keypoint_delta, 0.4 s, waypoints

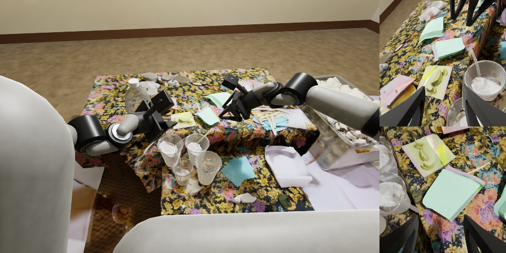R 125 439 495, -66 70 28, 35 -4 94, 51. L -54 395 413, 65 43 63, 50 39 -78, 42. Base. Camera 631, 1 72 69, 100 -1 0

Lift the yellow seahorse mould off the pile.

R394489560534518437485522438 L488502491505492499499503499 B500500501
